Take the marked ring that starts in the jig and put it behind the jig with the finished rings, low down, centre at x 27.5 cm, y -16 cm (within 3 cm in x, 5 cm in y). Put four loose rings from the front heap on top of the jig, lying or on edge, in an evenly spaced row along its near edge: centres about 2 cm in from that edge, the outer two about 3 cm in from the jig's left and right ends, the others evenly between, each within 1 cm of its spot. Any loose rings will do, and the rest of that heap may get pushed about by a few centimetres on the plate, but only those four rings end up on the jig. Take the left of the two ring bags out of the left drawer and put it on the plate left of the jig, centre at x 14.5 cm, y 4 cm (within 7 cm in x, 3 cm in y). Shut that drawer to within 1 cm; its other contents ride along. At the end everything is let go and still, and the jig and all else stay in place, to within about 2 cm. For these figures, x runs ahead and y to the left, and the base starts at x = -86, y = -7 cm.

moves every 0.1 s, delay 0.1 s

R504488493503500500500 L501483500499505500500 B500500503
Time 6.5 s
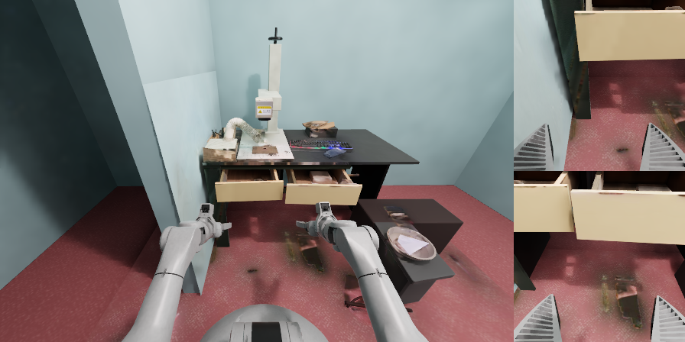C530 R560666413499564577600499503119e553607264 L451668411501566575600499500119e437606266 E500530

R508476486505500500500 L502466499499509501500
R512468478507501501500 L501450501499512501500
R513465473508501501500 L502444500498515501500
R513464472508500500500 L499440500499515502500
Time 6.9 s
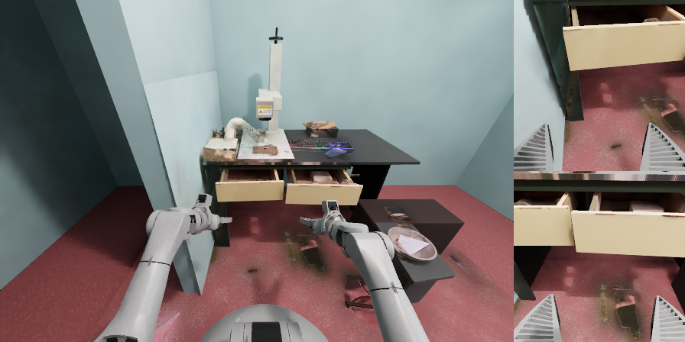C530 R565652406499556583600499501119e554608254 L453651410514568572598498482119e428602271 E500530

R513462473508500500500 L498439500499515502500
R513461473509500501500 L499456502500508502500
R507478483505500501500 L498463497501500502500
R507479482505500500500 L506459487499497501500e447455512
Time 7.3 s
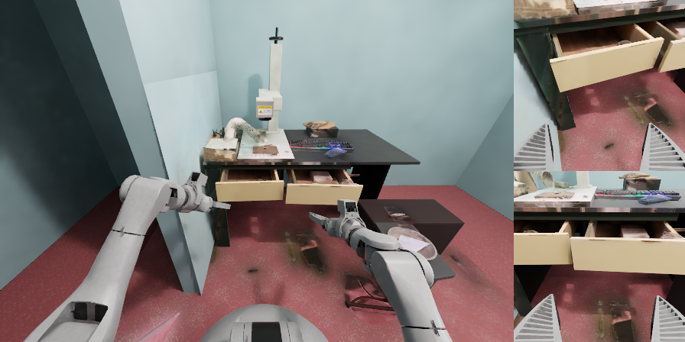C530 R570638397499547588600500501119e556609241 L455634410524568569595498470119e414593278 E500530

R505481486504500500500 L500460484498495503500e451455512
R503490491 L498462482498494503500e462462511
R501495495501500501500 L497464482498494503500e472470509
R502496495 L496467483499494503500e482479508
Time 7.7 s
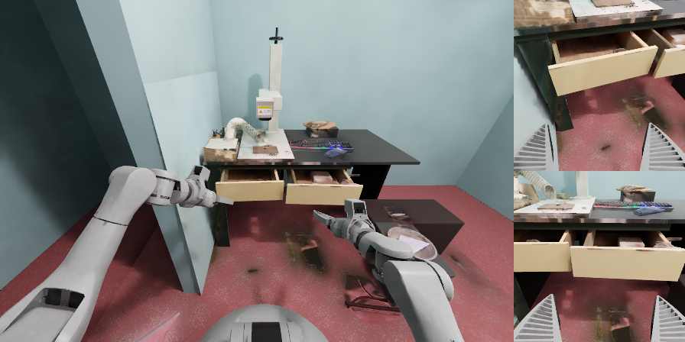C530 R571632394499543590600500501119e556608236 L458626407521569570596498473119e406586280 E500530

R501494495502500500500 L497472486499494502500e490487507
R501494495 L498477491500495502500
R502495495 L500482496501496501500
R502495496501500500500 L504486496501497500500e482477503
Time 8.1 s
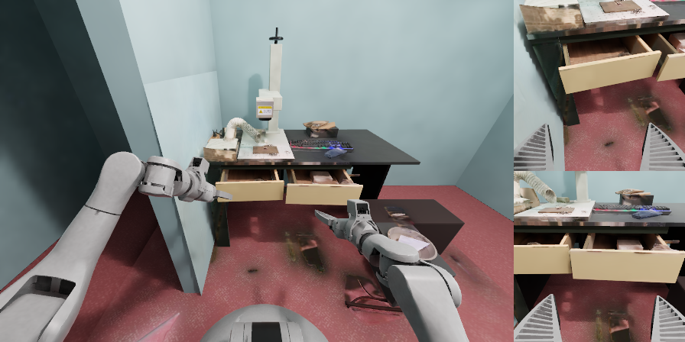C530 R572629392500541591600500501119e556608234 L457617402514570570598500480119e400578283 E500530

R500498497 L505487495501497500500e455440504
L492484498501495502500
L485479502502494502500
L488475503503495502500
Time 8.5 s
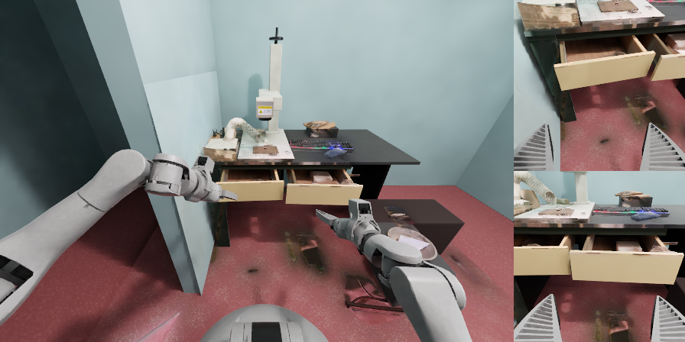C530 R572629392500541591600500501119e556608233 L461614398513571569599498483119e390560285 E500530

L494477501502496501500e486439509
L494474504503496501500
L495472507504496501500
L498475505503497500500
